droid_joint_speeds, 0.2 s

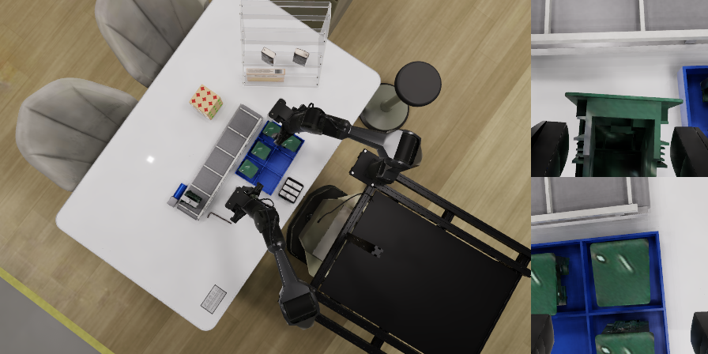R joints 12 99 -85 -1 53 20, 405 -194 167, 37 8 -93, -3 -99 -10, 69. L joints -37 108 -78 31 42 -55, 395 95 116, 56 -1 -83, -5 -100 -3, 50. Camera 326 31 1187, 3 -4 -100, -83 -56 0

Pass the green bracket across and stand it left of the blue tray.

[-0.02, -0.07, 0.21, -0.27, -0.28, -0.11, 0.22, 0.03, 0.25, -0.25, -0.04, 0.29, -0.44, 0.61]
